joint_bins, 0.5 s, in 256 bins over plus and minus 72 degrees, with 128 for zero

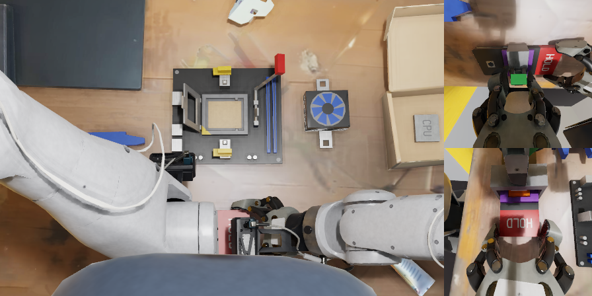R joints -4 -54 -55 -103 -40 -2 -12, 218 -33 19, -7 76 -64, 100 9 0, 88. L joints -20 -89 50 -116 -113 32 25, 211 51 71, 2 0 -100, 9 -100 0, 34. Camera 197 -6 1036, 16 1 -99, 6 -100 0

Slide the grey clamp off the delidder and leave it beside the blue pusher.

128 128 128 128 128 128 128 99 123 141 140 116 141 121 126 0
